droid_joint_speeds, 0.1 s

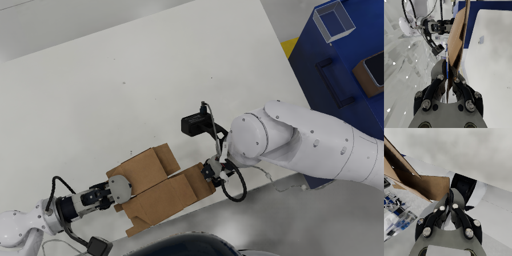R joints -39 -35 39 -116 2 44 72, 322 -135 197, -4 43 -90, 6 -90 -43, 2. L joints 41 -49 -27 -76 126 22 61, 371 36 229, -6 -100 0, 0 0 -100, 2. Camera 203 -40 1126, 25 -11 -96, -42 -91 0

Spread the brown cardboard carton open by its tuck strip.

[0.20, -0.13, -0.41, 0.09, -0.03, 0.13, -0.21, 1.00, 0.00, 0.00, 0.00, 0.00, 0.00, 0.00, 0.00, 1.00]
